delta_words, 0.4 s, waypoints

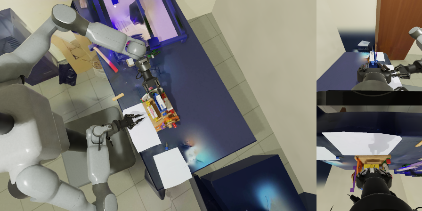R -90 1247 251, 77 50 39, -45 0 89, 18. L 0 1109 324, 40 48 -78, -89 -1 -46, 40. Camera 1344, 0 97 25, 100 0 0

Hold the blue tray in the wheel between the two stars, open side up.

R close 1 L left 1 down 30 tipaway 0 close 40
